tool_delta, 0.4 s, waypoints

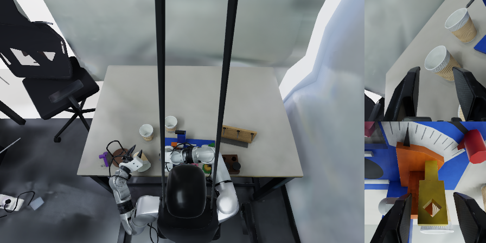R -73 988 427, 4 86 51, -100 1 5, 40. L -220 908 394, 34 18 92, 63 69 -36, 35. Camera 1061, -1 86 51, 100 2 0

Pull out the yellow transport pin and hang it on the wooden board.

R501499505501500501474 L500500500500500500501
